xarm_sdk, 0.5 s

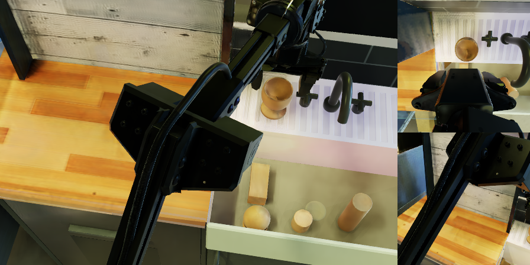R 420 -134 208, 0 2 -100, 6 -100 -2, 55. Camera 3 -103 764, 49 10 -87, 20 -98 0
arm.set_servo_cartesian([419.9, -134.4, 207.7, -178.7, 0.1, 3.4])
arm.set_gripper_position(838)

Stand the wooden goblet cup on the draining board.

arm.set_servo_cartesian([418.2, -139.7, 210.4, -178.8, -0.2, 3.3])
arm.set_gripper_position(850)
